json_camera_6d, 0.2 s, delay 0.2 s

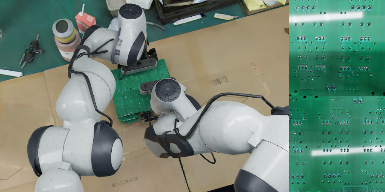R 55 80 1297, -1 27 96, 97 -22 7, 88. L -25 -102 1369, 3 42 91, -97 22 -7, 88. Camera 1266, 0 -36 -93
{"right": {"position": [0.055, 0.080, 1.297], "rotation": [-0.230, -0.938, 0.260, 0.973, -0.219, 0.072], "gripper": 0.088}, "left": {"position": [-0.025, -0.102, 1.369], "rotation": [0.231, 0.878, -0.419, -0.973, 0.221, -0.073], "gripper": 0.088}}

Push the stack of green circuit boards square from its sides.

{"right": {"position": [0.046, 0.045, 1.304], "rotation": [-0.329, -0.923, 0.202, 0.943, -0.308, 0.130], "gripper": 0.088}, "left": {"position": [-0.024, -0.063, 1.365], "rotation": [0.322, 0.818, -0.476, -0.946, 0.297, -0.131], "gripper": 0.088}}
